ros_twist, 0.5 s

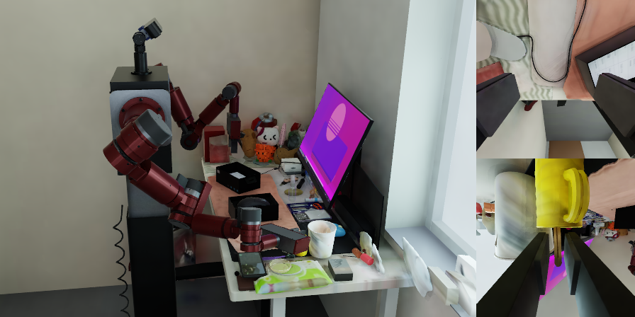R 484 -333 83, 70 67 -26, -69 72 0, 15. L 370 439 126, -3 0 -100, 0 -100 0, 78. Camera 79 -1767 882, 13 93 -34, 99 -14 0

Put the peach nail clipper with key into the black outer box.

right_twist: {linear: {x: -0.007, y: -0.008, z: 0.008}, angular: {x: 0.00, y: 0.00, z: 0.00}}
right_gripper: {position: 0.013}
left_twist: {linear: {x: 0.039, y: -0.030, z: -0.008}, angular: {x: 0.01, y: -0.09, z: 0.05}}
left_gripper: {position: 0.046}
